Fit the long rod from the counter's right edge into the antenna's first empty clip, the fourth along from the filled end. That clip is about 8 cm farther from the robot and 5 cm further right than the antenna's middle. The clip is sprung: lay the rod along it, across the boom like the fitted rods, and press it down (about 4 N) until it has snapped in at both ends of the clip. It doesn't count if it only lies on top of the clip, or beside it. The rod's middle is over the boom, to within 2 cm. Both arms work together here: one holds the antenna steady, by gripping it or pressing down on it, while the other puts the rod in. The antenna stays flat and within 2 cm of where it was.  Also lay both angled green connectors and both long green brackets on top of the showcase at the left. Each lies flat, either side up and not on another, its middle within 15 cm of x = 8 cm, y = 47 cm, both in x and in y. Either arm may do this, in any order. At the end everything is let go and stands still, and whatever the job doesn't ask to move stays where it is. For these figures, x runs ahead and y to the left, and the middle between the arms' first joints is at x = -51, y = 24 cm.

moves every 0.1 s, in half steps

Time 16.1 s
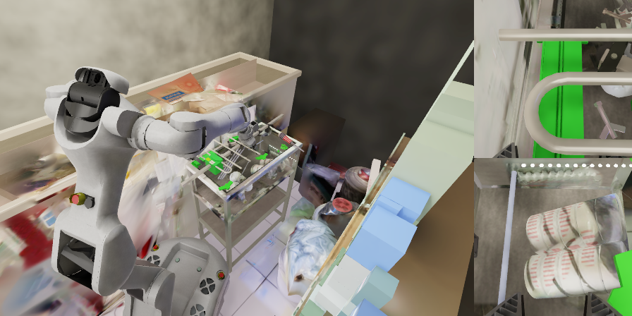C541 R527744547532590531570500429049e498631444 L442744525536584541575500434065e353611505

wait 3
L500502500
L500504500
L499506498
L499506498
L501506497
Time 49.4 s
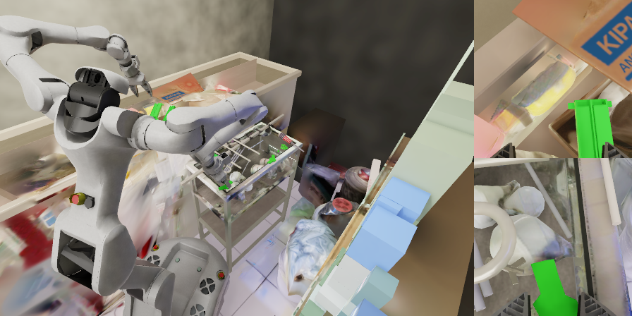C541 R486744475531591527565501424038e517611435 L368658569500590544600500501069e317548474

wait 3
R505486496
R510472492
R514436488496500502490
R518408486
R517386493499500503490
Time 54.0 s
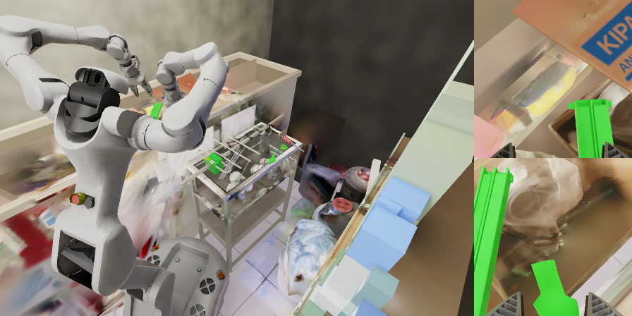C541 R419679545498591541600501504050e483582458 L368658569500590544600500501069e317548474

hold
R498502496
hold
hold
R501486497
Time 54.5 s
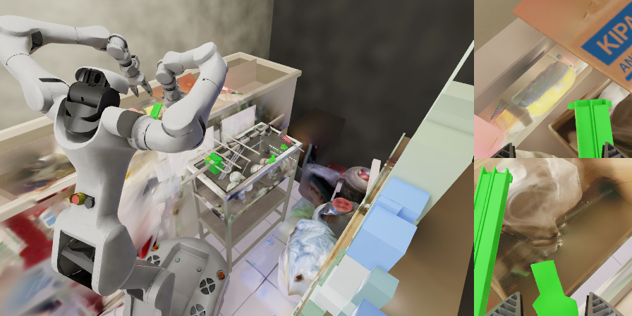C541 R419679545498591541600500505050e482581457 L368658569500590544600500501069e317548474

R501470497
R505444496
R507426495
R524438490504506500500 L509502490500502500471
R538458487506510500500 L519502479502504499471e486510497
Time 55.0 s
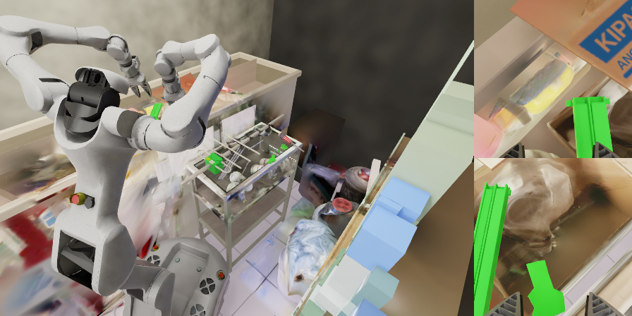C541 R422668542500591541600499503050e486575454 L369658567500590544600500500045e316548474

R566484482509516501500 L545504456502510499486e480510493
R590500476509522501500 L566504438504516498500
R612510471511526500500 L584506416504520498500
R622512469512528502500 L597504404504522498500
R626520465510530503465 L601506398504522498500
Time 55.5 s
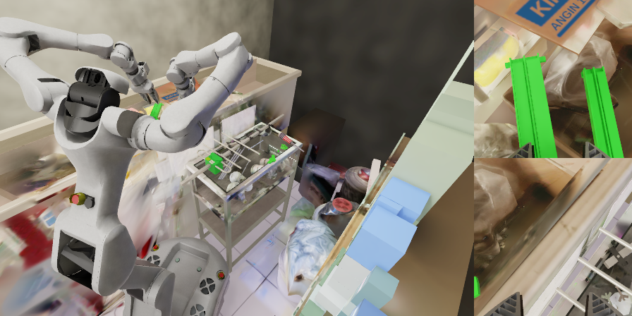C541 R447671534508588547599500483043e503572443 L388660549508589546599499484038e315548473

R626524465507530501465 L600510396504522498500
R623530467505528502481 L599514392502524499500
R623532469503526503500 L598516391500524500500
R624538471500524504500 L598520391500524500500e576458512
R620542472498524505500 L596526391503524501500e590460515
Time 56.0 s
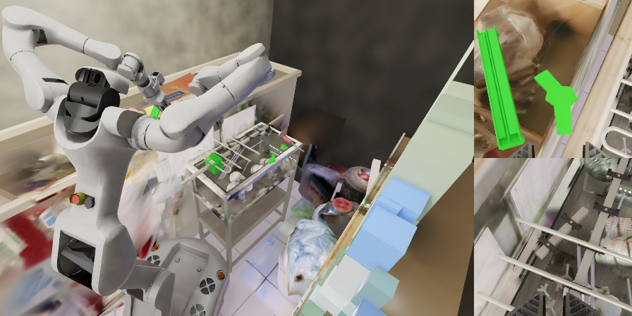C541 R479680525518588544592501462014e519576429 L414662524519587545594498465038e327542475

R619548473493522505500e536518451 L591538396503524501500
R618552471492522506500e531518455 L586554393501524502500
R619550475493522505500 L576578402501524502500
R619552475494522507500 L569596409501524502500
R620556470492520508500 L556612421501524502500
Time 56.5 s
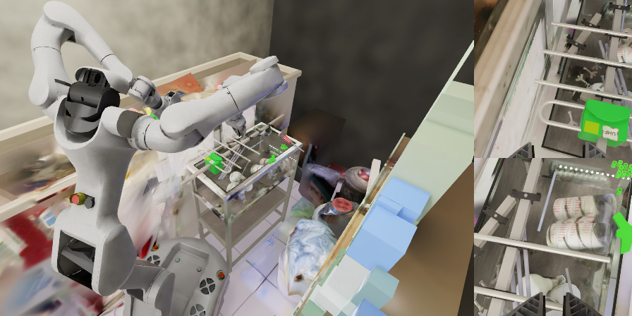C541 R508694517521591534583501445014e526582419 L435676502529585544585499447038e355543483

R622558469492520506500 L546624429500524500500
R620558470493520505500 L531636440500522500500
R617560469493520505500 L526638448501520502500
R598566470493518503500 L523636460501518502500e633602504
R578574474493514503500 L525632470500516500500e616604493
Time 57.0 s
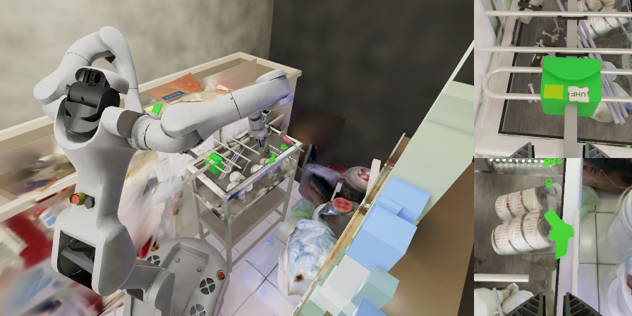C541 R536708510523594525573500432014e529590414 L443708491536585540574500433038e387564491

R548588480494510502500e502560506 L525614488500510500500
R529598482496506502500e500570506 L523604499
R511606480 L518574506
R503602486 L512550504
R495574498 L509524501
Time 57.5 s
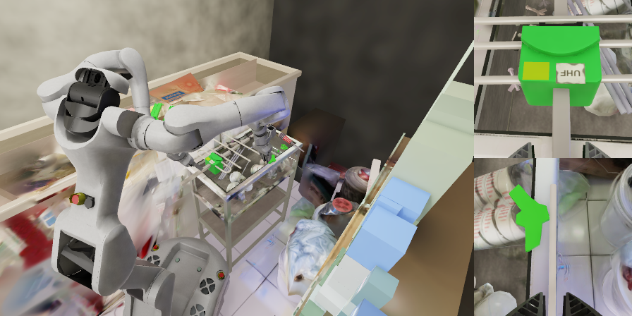C541 R541730506523595522571499429014e529602417 L447727492537585539573500431038e398581490

R496552500 L503510497e513502490
R498524505 Le511496491
R499506507e499516498
R500498511e501512497 L497500503
R504504498 L497500503
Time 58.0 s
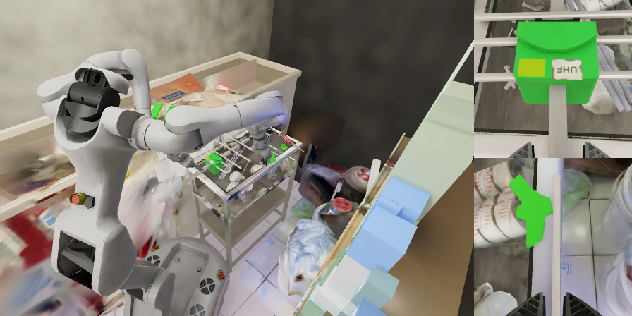C541 R541735507523595522571499429014e528607418 L448728492537585538572499431038e399581489

R501504497
hold
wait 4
R500512500 L503508503
R498524501 L504514505
R496532502 L505524507
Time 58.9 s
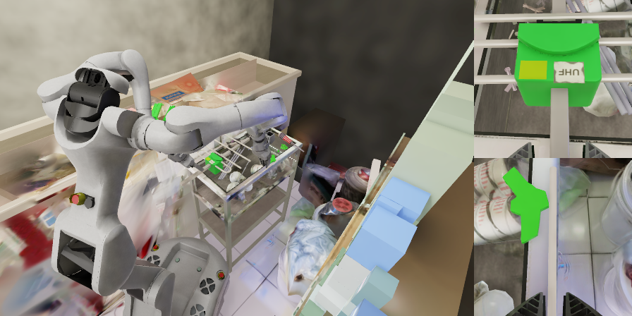C541 R541738506523595522571499429014e527608418 L448729493537584538573499431038e400583489

R494536502 L506530504
R496532502 L508532503
R496528502 L508530503
R498516505 L506528504
R498506505 L505526502
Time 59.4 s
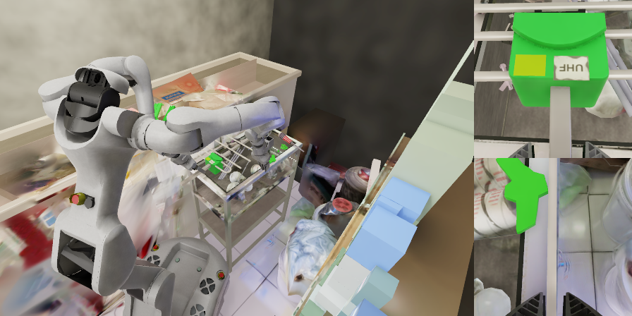C541 R540744505523595521571499429014e526612419 L450735495537584539573499431038e401588489

R499498507 L502516499
R498498505 L501508497
R498498505
R498498505
R498498505
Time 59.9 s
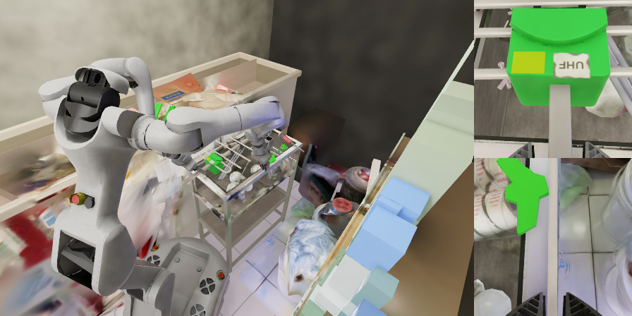C541 R540744506523595522570499429014e526612419 L450736495537585538573499431038e401589489

R497498503
hold
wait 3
R501502502
hold
R502506499
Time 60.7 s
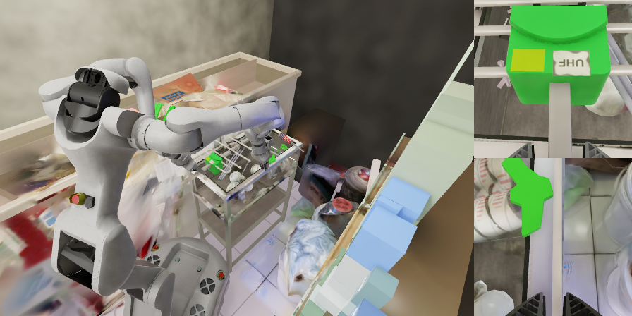C541 R540744506523595522571499429014e526612420 L450737494537585538572500431038e401589489

R500508496
R500508496
R501506497
R501506497
R501506497
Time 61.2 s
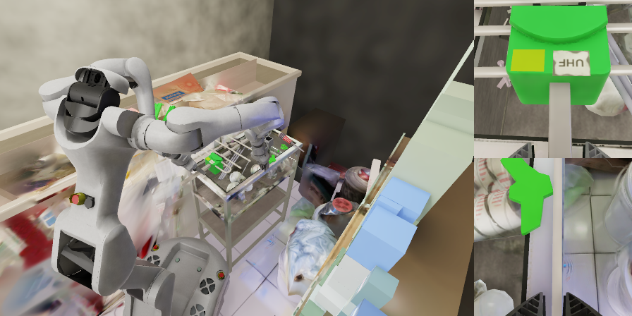C541 R540745506523595522571499429014e526612420 L450737494537585538572500431038e401589489

R501506497
R502506499
R502506499
R500500500
R500500500
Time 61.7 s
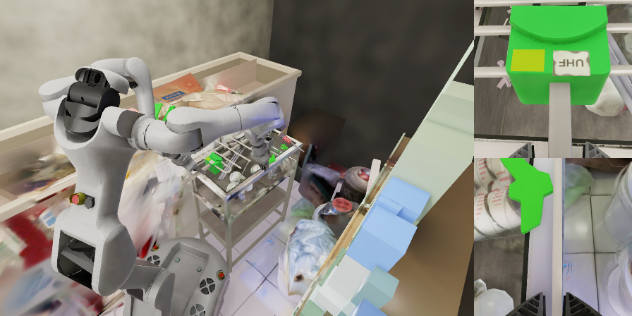C541 R540745506523595522571499429014e526613420 L450737494537585538572499431038e401589489

hold
hold
R498500496500500500486 L500500500500500500470
R498500496500500500485 L500500500500500500470
R501500497500500500493 L500500500500500500486
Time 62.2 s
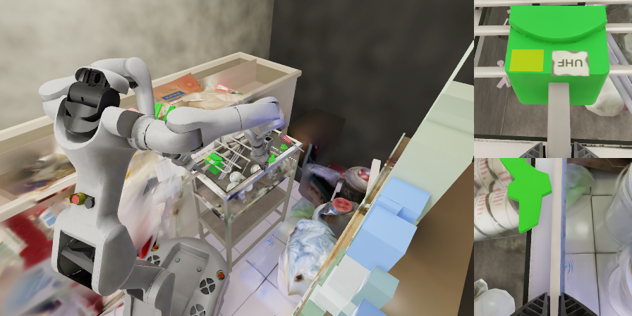C541 R539745506523595523571500429007e526612420 L450737494537585538572499431020e401589489

R502500499500500500493 L500500500500500500489
R502500499500500500493 L500500500500500500489
L500500500500500500489
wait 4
R502486499
R502470499
R500432500
R500402500
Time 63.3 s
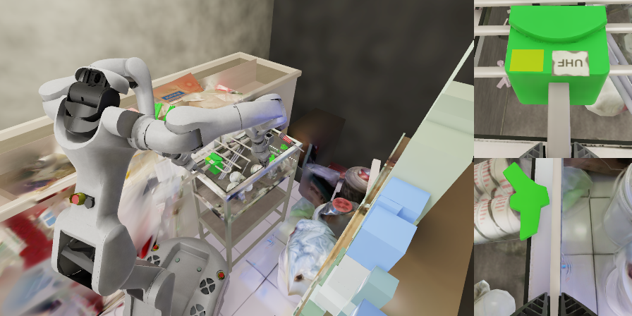C541 R540737506523595522571499429007e528608417 L450737494537585538572499431020e401589489

R500386504
R498384505500498500493e515458468
R495408513499490498493e508470482
R491434521500484496493
R485462532500474494493
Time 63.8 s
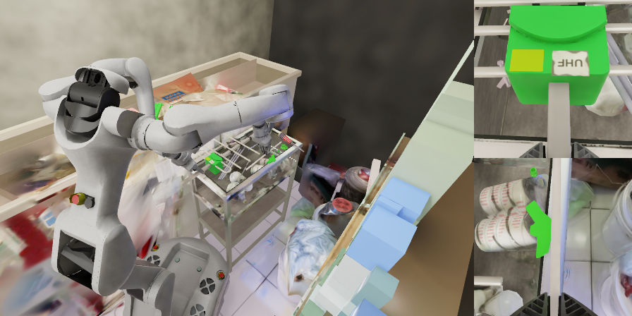C541 R539715509523594524576498435007e530599414 L450737494537585538572499431020e401589489

R478476546501464491493
R468490563501450487493
R461498574500440485493
R458506576498436484493
R458510571498436484493
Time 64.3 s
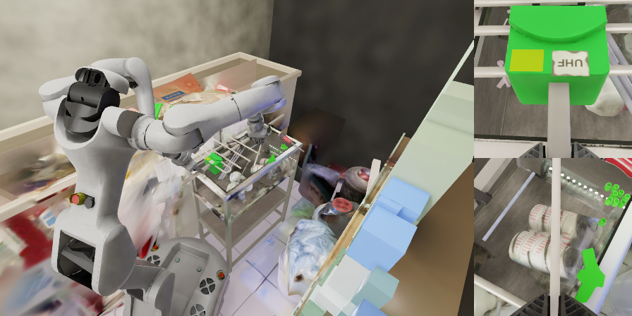C541 R533713527521591536596486477007e525596424 L450737494537585538572499431020e401589489

R458510571498436484493
R458510571498438484493e471516546
R456510572498438484493e471520544
R455516568496438484493
R455514570498436484493
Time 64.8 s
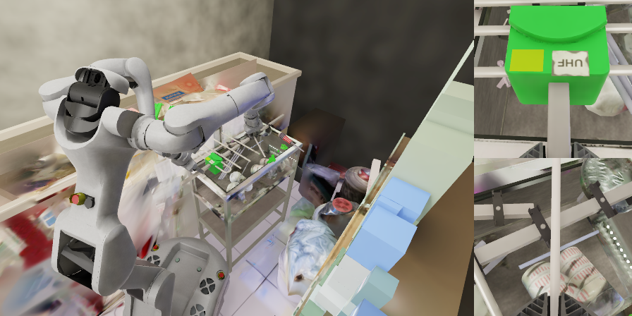C541 R525714545513589545590471532007e518599435 L450737494537585538572499431020e401589489

R455508579500436485493
R456506572499444487493
R461508564500452489493
R471522551501466493493e469548526
R478536541500476496493
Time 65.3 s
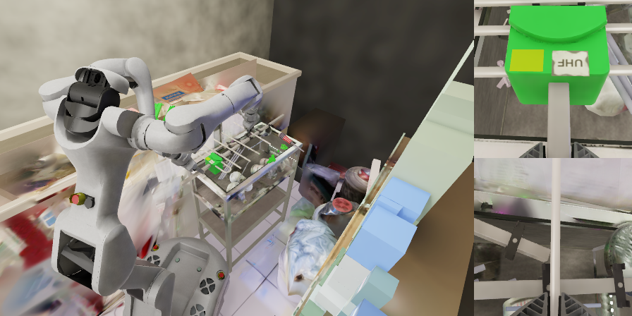C541 R519716561503588548566462565007e510605443 L450737494537585538572499431020e401589489

R485546526500488500493
R487544521500494500493
R489528509
R486512503
R488504503
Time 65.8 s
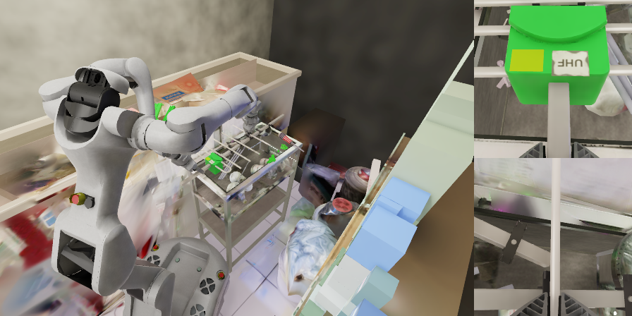C541 R519722564503588548564462567007e506613446 L450737494537585538572499431020e401589489

R488502503
R488502503
R492502501
R494502500
R496502500
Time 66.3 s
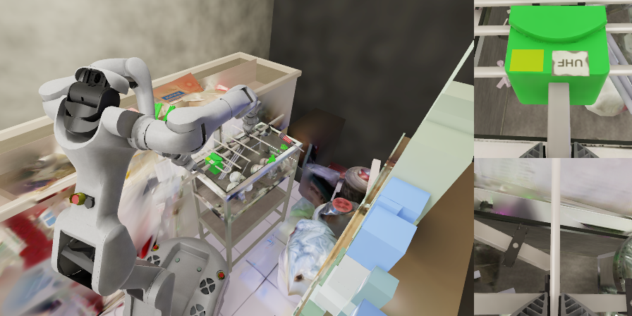C541 R518722564502588548563462567007e505614446 L450737494537585538572499431020e401589489

hold
hold
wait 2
R502504504
R502506506
R504508505
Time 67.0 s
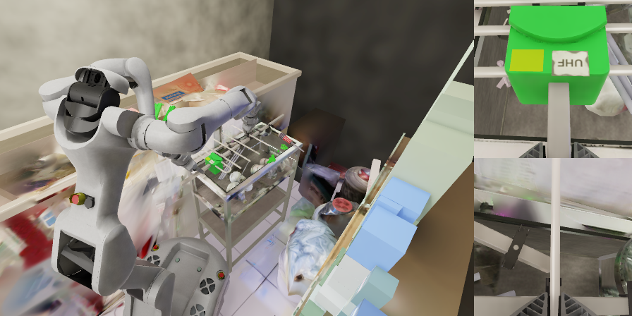C541 R518723565502588548563462567007e504615446 L450737494537585538572499431020e401589489

R504510505
R505510507
R504510505501498502493
R503508503
R505508502
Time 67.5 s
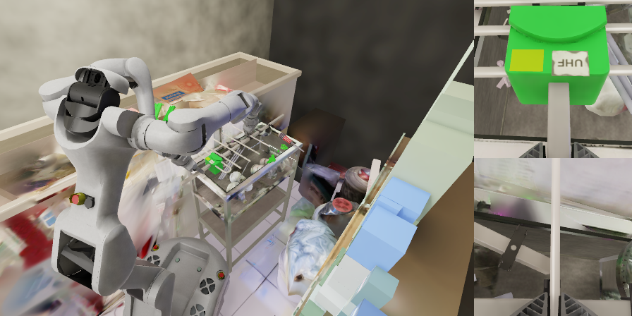C541 R518725566500588548563462568007e502620447 L450737494537585538572499431020e401589489

R503506503
R503506501
R503506501
R504506500
R504506500
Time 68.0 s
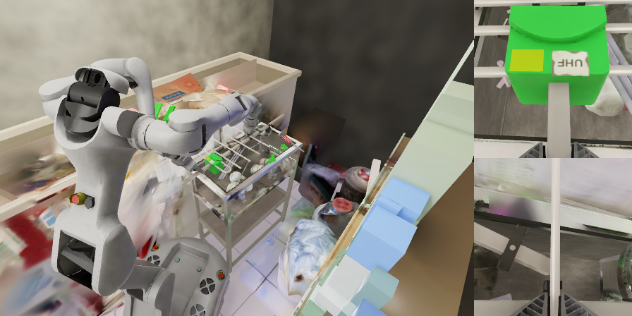C541 R518727566500588548563462568007e500623447 L450737494537585538572499431020e401589489

R504506500
R505506502
R505506502
R500500500
R500500500
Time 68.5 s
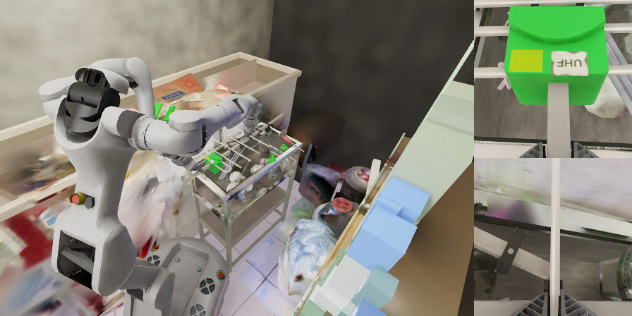C541 R518727568500587549563462568007e497626447 L450737495537584539573500431020e401589489

R503498497
R505498496
R507498497e504498498
R507500497
R507500497
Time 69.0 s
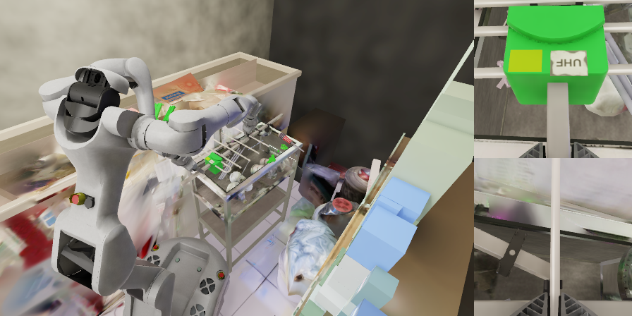C541 R517727567500587549563462568007e498625447 L450737494537585538572499431020e401589489

R507500497
R507500497
R506500500
R506500500
hold
